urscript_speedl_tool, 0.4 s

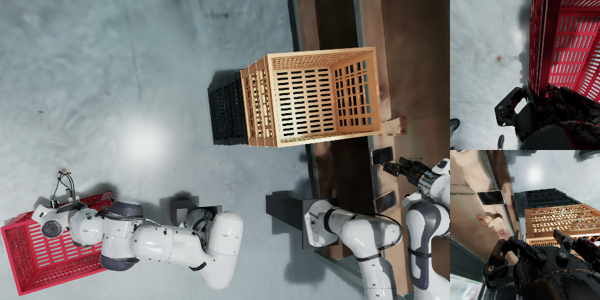R 959 991 -73, -3 94 35, -100 -2 -4, 88. L -285 1685 -334, -9 100 -2, 22 0 -98, 39. Camera 1901, 30 95 -3, 95 -30 0

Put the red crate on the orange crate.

speedl(in_tool([0.000, 0.000, 0.000, 0.00, 0.00, 0.00]), a=5) # right
rq_move(0) # right
speedl(in_tool([0.001, 0.000, 0.004, 0.00, 0.00, 0.00]), a=5) # left
rq_move(255) # left
